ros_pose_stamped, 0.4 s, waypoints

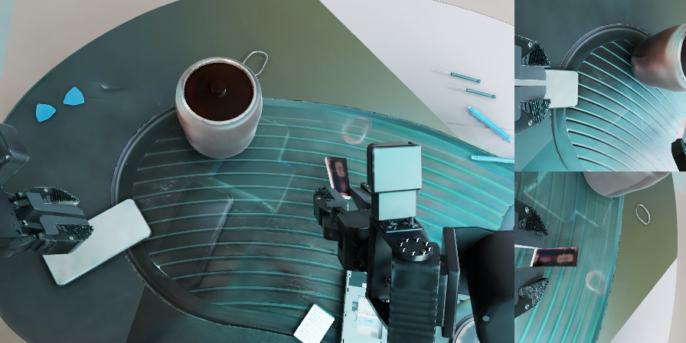R 389 -157 47, 67 5 -74, 7 -100 0, 22. L 344 193 79, 26 -48 -84, -85 -53 4, 6. Camera 151 0 708, 38 -5 -92, -2 -100 5
right_pose: {position: {x: 0.3888, y: -0.1568, z: 0.0467}, orientation: {x: -0.932, y: -0.033, z: -0.360, w: 0.013}}
right_gripper: {position: 0.0217}
left_pose: {position: {x: 0.3444, y: 0.1926, z: 0.0787}, orientation: {x: 0.841, y: -0.459, z: 0.242, w: 0.154}}
left_gripper: {position: 0.0060}

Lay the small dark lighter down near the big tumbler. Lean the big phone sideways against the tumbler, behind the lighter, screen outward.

right_pose: {position: {x: 0.3902, y: -0.1416, z: 0.0490}, orientation: {x: -0.927, y: -0.113, z: -0.356, w: 0.045}}
right_gripper: {position: 0.0000}
left_pose: {position: {x: 0.3280, y: 0.1971, z: 0.0354}, orientation: {x: 0.844, y: -0.469, z: 0.227, w: 0.127}}
left_gripper: {position: 0.0772}
